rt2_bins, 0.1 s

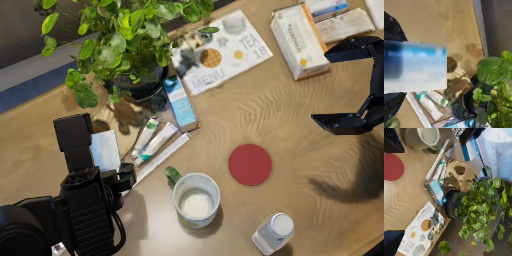R 363 -268 239, 56 51 -65, 71 -70 5, 108. L 434 100 120, 48 -13 -87, -26 -97 0, 74. Camera 161 68 882, 33 -18 -92, -48 -88 0

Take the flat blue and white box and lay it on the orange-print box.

0 128 135 128 126 128 143 0 123 120 132 128 127 114 97
